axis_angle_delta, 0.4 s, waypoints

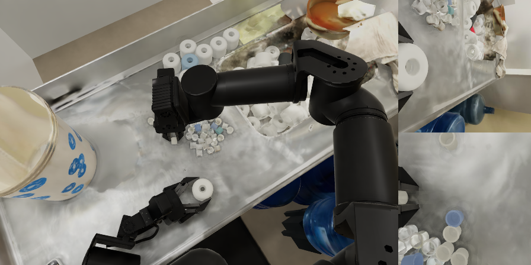R 419 -137 148, -10 4 -99, -44 -90 1, 17. L 236 -121 156, -2 -94 -34, -100 2 1, 55. Camera 170 -73 880, 28 -17 -94, -52 -85 0

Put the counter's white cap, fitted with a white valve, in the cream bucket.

right position: 0.2 0.1 3.5; rotation: 0.45 -0.83 -0.33 0.5; gripper: 0.9
left rotation: 0.47 0.31 -0.83 0.1; gripper: 4.0
